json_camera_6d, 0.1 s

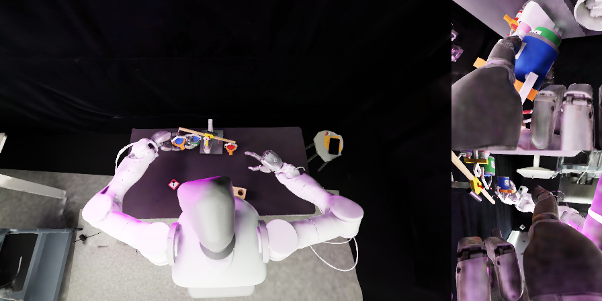R 129 52 1083, -83 -5 56, 23 88 42, 77, tips -52 -56 196, -50 -150 200, -24 -81 96, -2 -80 90, 17 -88 80. L -264 -37 1162, 62 29 72, 1 -93 37, 46, tips -46 70 188, -47 134 195, -24 86 93, -4 87 86, 15 92 76. Camera 1267, 2 -36 -93
{"right": {"position": [0.129, 0.052, 1.083], "rotation": [0.513, -0.478, 0.713, 0.231, 0.877, 0.422], "gripper": 0.077, "thumb": [-0.052, -0.056, 0.196], "index": [-0.050, -0.150, 0.200], "middle": [-0.024, -0.081, 0.096], "ring": [-0.002, -0.080, 0.090], "little": [0.017, -0.088, 0.080]}, "left": {"position": [-0.264, -0.037, 1.162], "rotation": [-0.781, 0.222, 0.584, 0.011, -0.929, 0.369], "gripper": 0.046, "thumb": [-0.046, 0.070, 0.188], "index": [-0.047, 0.134, 0.195], "middle": [-0.024, 0.086, 0.093], "ring": [-0.004, 0.087, 0.086], "little": [0.015, 0.092, 0.076]}}

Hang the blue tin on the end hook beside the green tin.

{"right": {"position": [0.129, 0.052, 1.083], "rotation": [0.512, -0.478, 0.713, 0.232, 0.877, 0.421], "gripper": 0.079, "thumb": [-0.052, -0.056, 0.196], "index": [-0.050, -0.149, 0.200], "middle": [-0.024, -0.081, 0.096], "ring": [-0.002, -0.080, 0.090], "little": [0.017, -0.088, 0.080]}, "left": {"position": [-0.263, -0.052, 1.167], "rotation": [-0.781, 0.219, 0.585, 0.015, -0.930, 0.368], "gripper": 0.000, "thumb": [-0.046, 0.070, 0.188], "index": [-0.047, 0.134, 0.195], "middle": [-0.024, 0.086, 0.093], "ring": [-0.004, 0.087, 0.086], "little": [0.015, 0.092, 0.076]}}
